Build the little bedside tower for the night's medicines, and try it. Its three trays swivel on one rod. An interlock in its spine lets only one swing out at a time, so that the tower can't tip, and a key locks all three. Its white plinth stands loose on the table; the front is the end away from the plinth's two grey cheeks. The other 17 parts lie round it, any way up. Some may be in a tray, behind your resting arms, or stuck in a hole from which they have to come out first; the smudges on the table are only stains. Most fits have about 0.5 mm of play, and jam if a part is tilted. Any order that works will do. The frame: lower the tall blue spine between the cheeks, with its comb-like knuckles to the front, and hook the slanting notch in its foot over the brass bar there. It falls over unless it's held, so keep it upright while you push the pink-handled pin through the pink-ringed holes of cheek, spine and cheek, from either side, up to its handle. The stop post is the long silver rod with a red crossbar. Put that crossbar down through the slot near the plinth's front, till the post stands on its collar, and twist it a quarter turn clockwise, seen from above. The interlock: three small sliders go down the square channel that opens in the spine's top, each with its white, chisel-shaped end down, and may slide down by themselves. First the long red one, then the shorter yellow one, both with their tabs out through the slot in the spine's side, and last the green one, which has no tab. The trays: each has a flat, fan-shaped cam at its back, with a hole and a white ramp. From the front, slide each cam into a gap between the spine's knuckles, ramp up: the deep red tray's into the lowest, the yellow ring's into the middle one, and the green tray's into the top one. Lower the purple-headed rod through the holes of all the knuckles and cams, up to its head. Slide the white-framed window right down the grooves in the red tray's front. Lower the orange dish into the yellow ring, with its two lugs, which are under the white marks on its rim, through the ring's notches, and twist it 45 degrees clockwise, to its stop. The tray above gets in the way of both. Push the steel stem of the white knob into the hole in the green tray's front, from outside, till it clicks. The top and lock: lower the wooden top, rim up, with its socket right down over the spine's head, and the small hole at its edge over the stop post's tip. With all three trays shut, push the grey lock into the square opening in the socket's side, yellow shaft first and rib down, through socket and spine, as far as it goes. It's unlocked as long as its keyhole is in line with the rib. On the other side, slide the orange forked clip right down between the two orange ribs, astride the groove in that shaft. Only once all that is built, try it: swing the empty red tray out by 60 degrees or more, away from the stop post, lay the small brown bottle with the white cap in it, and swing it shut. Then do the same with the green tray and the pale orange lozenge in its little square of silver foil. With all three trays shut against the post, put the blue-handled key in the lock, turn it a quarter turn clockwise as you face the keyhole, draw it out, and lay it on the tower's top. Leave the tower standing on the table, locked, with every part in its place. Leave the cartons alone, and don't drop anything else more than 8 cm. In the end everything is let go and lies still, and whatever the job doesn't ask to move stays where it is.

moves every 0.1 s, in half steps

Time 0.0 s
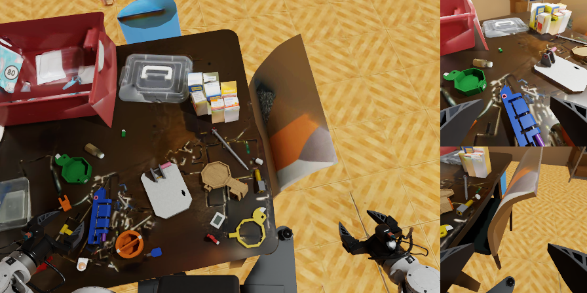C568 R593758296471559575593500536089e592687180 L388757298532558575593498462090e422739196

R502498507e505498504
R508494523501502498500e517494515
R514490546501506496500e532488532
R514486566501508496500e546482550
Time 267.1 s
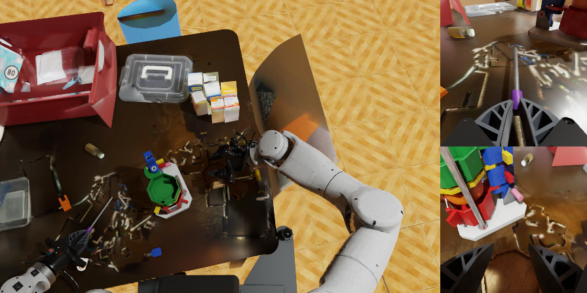C568 R489774343424565503507504600043e583699286 L388793295542552574587500451014e377696198

L502472499
L502470499
L501470496
L501472496
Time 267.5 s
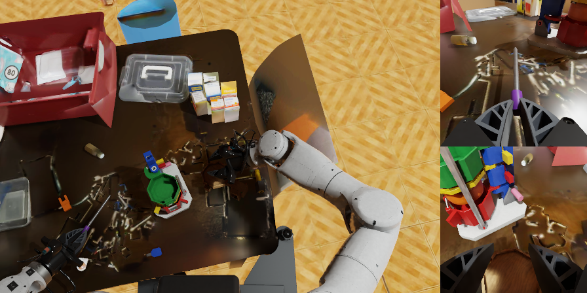C568 R489774343424565503507504600043e583699286 L388787295542552574587500451014e378692196

L502478499
L502488499
L502496499
hold
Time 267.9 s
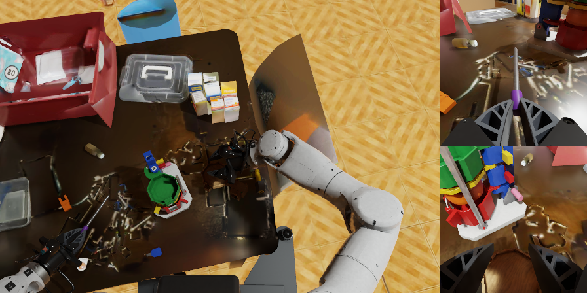C568 R489774343424565503507504600043e583699286 L389785294542552574587500451014e378691195

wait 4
L504494507502506501490e496500507
L519478528505520504490e488502521
L534454557509540511490e477502543
L548432580512558518490e467500565
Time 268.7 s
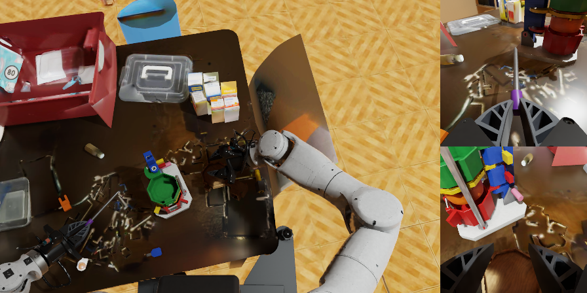C568 R489774343424565503507504600043e583699286 L394779301555552566575505434014e375690201

L552416588514570523490e463494585
L552404588516576532490e464486598
L543396583516580540490e468476605
L532388578514580548490e475466611
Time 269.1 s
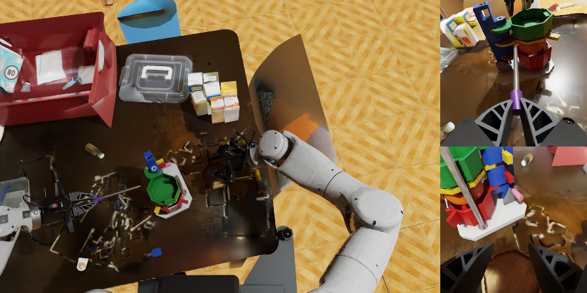C568 R489774343424565503507504600043e583699286 L404761315569564534524523406014e369687220

L515382573514572554490e483454610
L504376568513564556490e494446602
L494382557511554557490e503444592
L489392547509544555490e509446579
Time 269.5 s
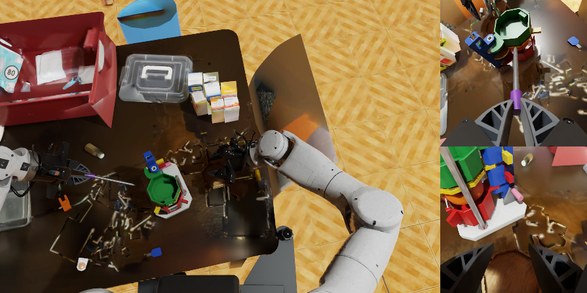C568 R489774343424565503507504600043e583699286 L404738326549587511471528408014e367677239

L487394544510532546490e511446563
L489408538510522536490e512456545
L495442524507512521490e507474525
L497476510504504507490e504490509
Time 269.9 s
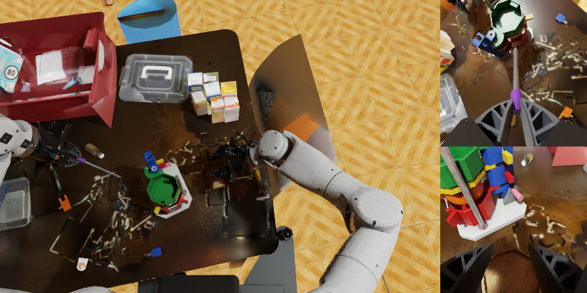C568 R489774343424565503507504600043e583699286 L402723331531595510453524415014e369670247

L497494503
hold
hold
hold
L509498505501502504490e504492509
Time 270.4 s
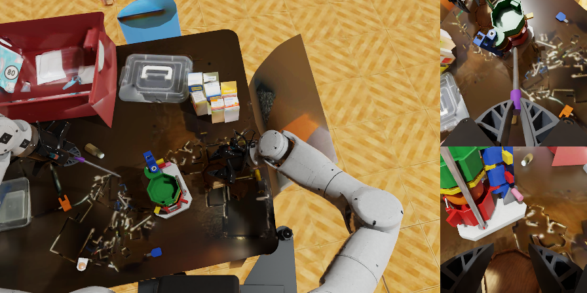C568 R489774343424565503507504600043e583699286 L402723331530595510453524415014e369669248

L534492514502508513490e510478524
L568486524506518524490e518460545
L597482525510526536490e531442559
L612484522517530544490e544426564
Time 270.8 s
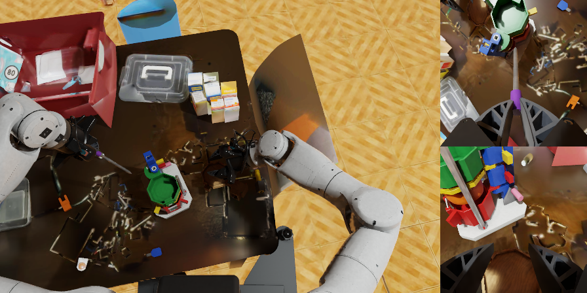C568 R489774343424565503507504600043e583699286 L417721336512598514439518423014e374661256

L618486515524534548490e557416564
L612490507527538551490e568412559
L602494498528538549490e576412553
L586498491527536543490e578420541
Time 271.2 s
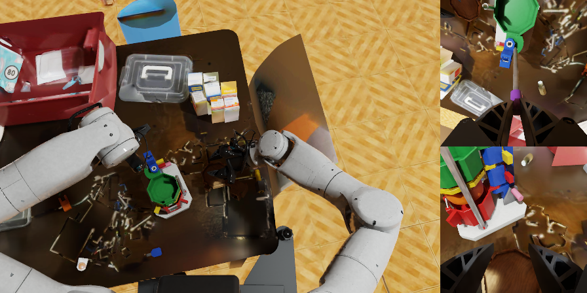C568 R489774343424565503507504600043e583699286 L438719337485593533419507443014e387645267

L566500488525532538490e571432527
L545502488519526528490e559450519
L527502491512518518490e537470508
L509500496506506508490e516488502
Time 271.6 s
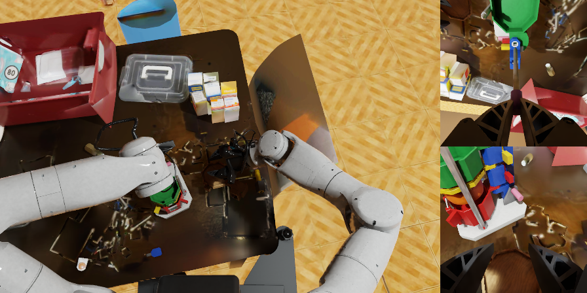C568 R489774343424565503507504600043e583699286 L447720335476585547410499456014e397636271

hold
hold
hold
hold
L497506503497500497506
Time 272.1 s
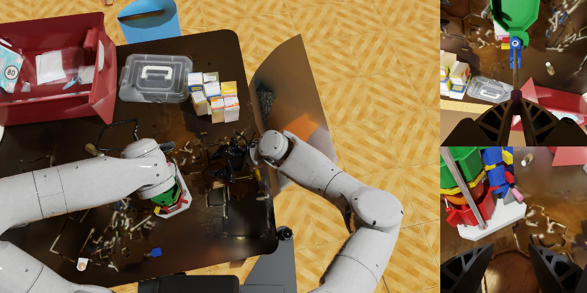C568 R489774343424565503507504600043e583699286 L447720336476585547410499456014e397635271

L495512505495500495500
L495516503
L498518501e506494500
L498516499e511488499
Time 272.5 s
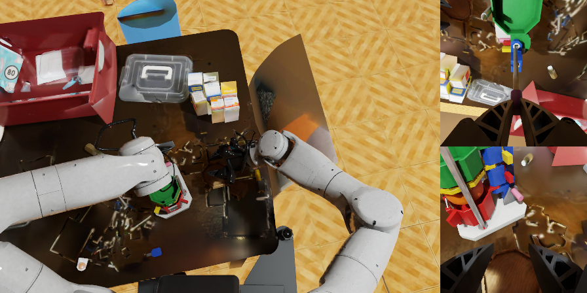C568 R489774343424565503507504600043e583699286 L446723336478586546410500456014e396636271

L498510499
L500508500
L500508500
L498512499
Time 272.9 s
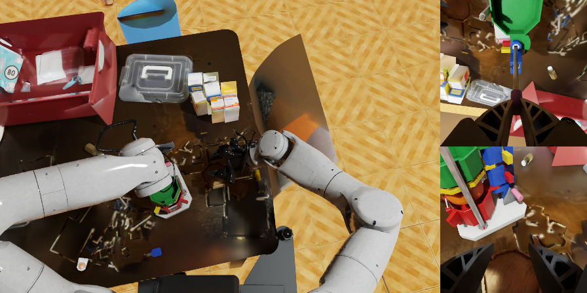C568 R489774343424565503507504600043e583699286 L446724336478586546410500456014e397635271

L499514498
L501516498
L500512500
L500512500
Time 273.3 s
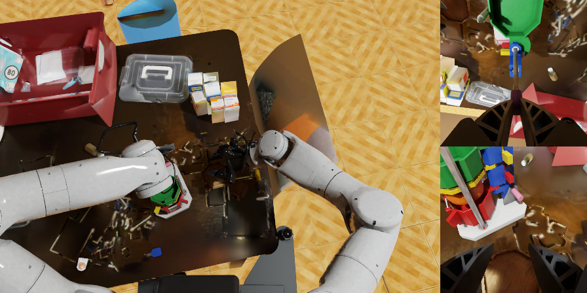C568 R489774343424565503507504600043e583699286 L446727336478586546410500456014e398636272

L500510500
L500510500
L500510500
L500510500
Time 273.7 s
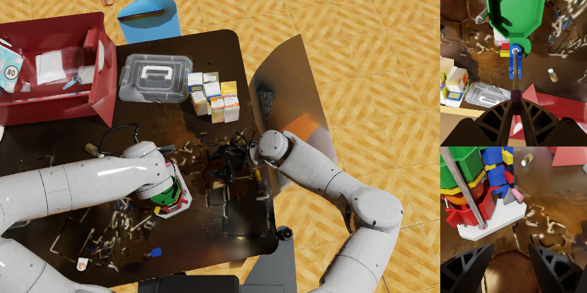C568 R489774343424565503507504600043e583699286 L446729336478586546410500456014e398636273

L500508500
L500506500
L500506500
L500508500
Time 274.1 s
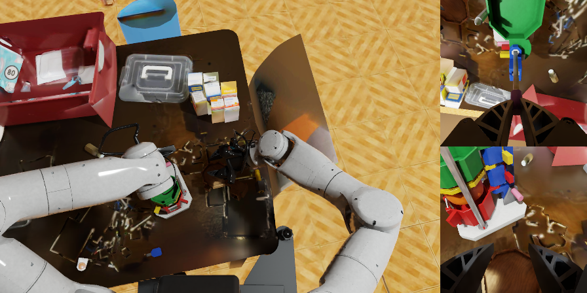C568 R489774343424565503507504600043e583699286 L446730336478586546410500456014e398637273

L500508500
L500508500
L500508500
L500510500
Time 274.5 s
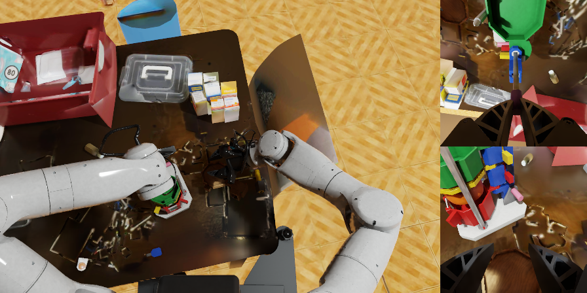C568 R489774343424565503507504600043e583699286 L446731336478586546410500456014e398637274

L500508500
L501504498
hold
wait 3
L502500501499502502500
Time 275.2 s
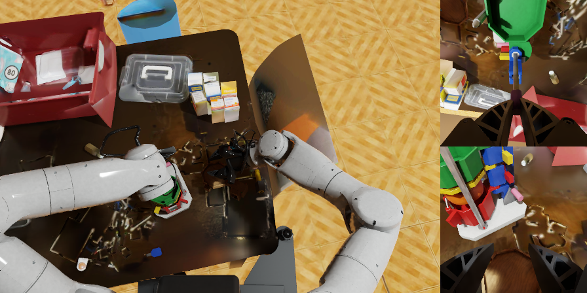C568 R489774343424565503507504600043e583699286 L446732336478586546410500456014e399637275

L502510501
L500522500
L498528499
L498528499
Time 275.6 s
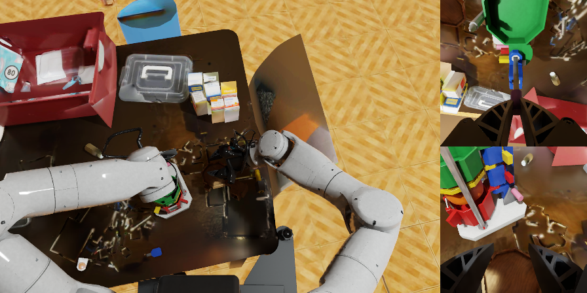C568 R489774343424565503507504600043e583699286 L446736336477586546410499457014e400638276

L500526500
L500528500
L500528500
L500526500
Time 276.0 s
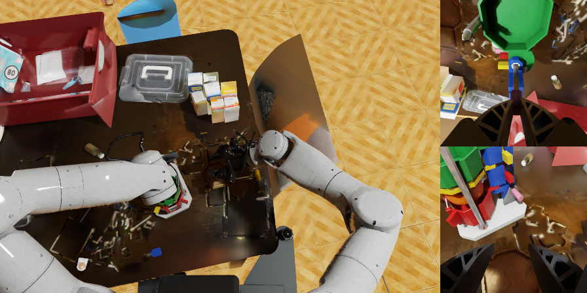C568 R489774343424565503507504600043e583699286 L446741336477586546410499457014e401640279

L500516500
L500516500
L500520500
L498518499
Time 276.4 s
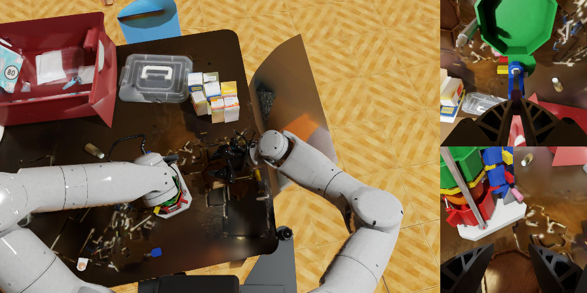C568 R489774343424565503507504600043e583699286 L446744336477586546410499457014e401642281

L498516499
L500516500
L500518500
L500514500
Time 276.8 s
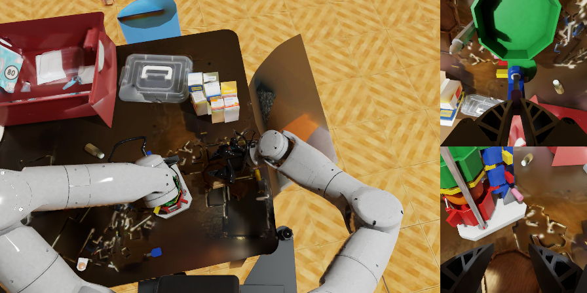C568 R489774343424565503507504600043e583699286 L446747336477586546410499457014e402643282

L500512500
L500512500
L500512500
L500510500
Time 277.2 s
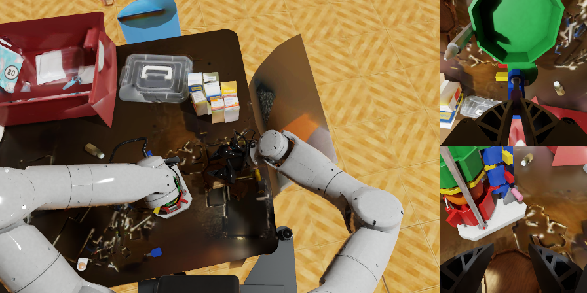C568 R489774343424565503507504600043e583699286 L446749336477586546410499457014e403644283

L500510500
L500508500
L500508500
L500508500
